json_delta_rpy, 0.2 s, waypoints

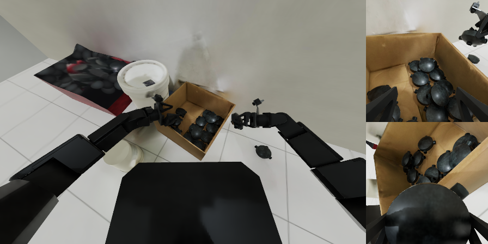R 507 -266 274, 36 70 -62, 26 -71 -65, 89. L 544 77 319, 42 -85 -31, -86 -48 14, 75. Base. Camera 220 25 755, 51 1 -86, -1 -100 -1

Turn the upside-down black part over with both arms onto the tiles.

{"right": {"position": {"x": 1.4, "y": -40.1, "z": -20.7}, "rotation": {"roll": -7.8, "pitch": 1.1, "yaw": -4.5}, "grip": 0.48}, "left": {"position": {"x": 3.5, "y": 21.3, "z": -7.9}, "rotation": {"roll": 9.6, "pitch": 3.9, "yaw": 4.9}, "grip": 0.90}}
